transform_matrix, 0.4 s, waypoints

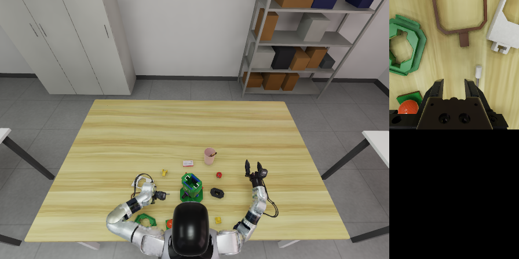R 375 -322 262, 100 1 8, -4 94 34, 66. L 242 202 89, 7 -1 -100, 100 -4 7, 31. Camera -130 5 1116, 65 -2 -76, 0 -100 3
right matrix: 0.074 -0.042 0.996 0.375 0.339 0.941 0.015 -0.322 -0.938 0.336 0.084 0.262; gripper: 0.066
left matrix: 0.044 0.996 0.071 0.242 0.999 -0.044 -0.006 0.202 -0.003 0.071 -0.997 0.089; gripper: 0.031

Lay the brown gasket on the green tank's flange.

right matrix: 0.078 -0.053 0.996 0.376 0.346 0.938 0.023 -0.322 -0.935 0.343 0.091 0.262
left matrix: -0.170 0.984 -0.042 0.268 0.904 0.173 0.390 0.231 0.391 0.028 -0.920 0.056; gripper: 0.030
